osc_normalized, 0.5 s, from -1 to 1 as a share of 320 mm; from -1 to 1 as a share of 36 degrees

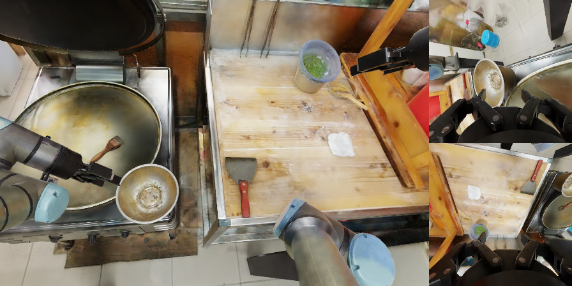R 378 -472 521, 49 0 -87, 1 100 1, 88. L 351 177 163, -25 -62 -74, 28 69 -67, 88. Camera 79 -3 851, 45 -20 -87, -22 -97 11

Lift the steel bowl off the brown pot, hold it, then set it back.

[0.000, 0.000, 0.000, 0.000, 0.000, 0.000, -1.00, -0.024, -0.054, -0.065, 0.000, 0.000, 0.000, -1.00]
